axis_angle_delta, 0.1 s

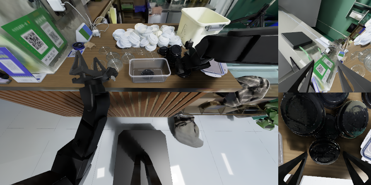R 538 -227 22, 24 0 -97, 19 -98 4, 98. L 471 214 157, 85 23 46, 52 -38 -77, 60. Base. Camera 219 27 338, 50 1 -87, 0 -100 -1

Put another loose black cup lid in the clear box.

right position: 0.2 0.1 -0.1; rotation: -0.61 -0.73 -0.32 0.1; gripper: 9.9
left position: 0.0 0.0 0.0; rotation: -0.32 0.95 -0.05 0.1; gripper: 6.0
base: 0.0 0.0 0.0
